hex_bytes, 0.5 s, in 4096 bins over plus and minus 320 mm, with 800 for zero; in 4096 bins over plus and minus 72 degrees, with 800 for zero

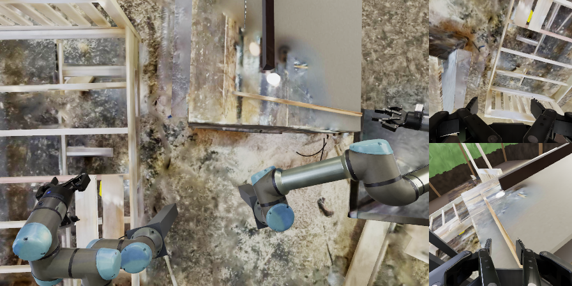R 767 1258 219, -80 54 27, 48 31 82, 44. L -454 948 -40, -15 86 49, -96 -1 -27, 88. Camera 1390, 2 100 7, 100 -2 0

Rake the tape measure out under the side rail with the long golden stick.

6B18F87F68B181E5B2806800800800800800800000
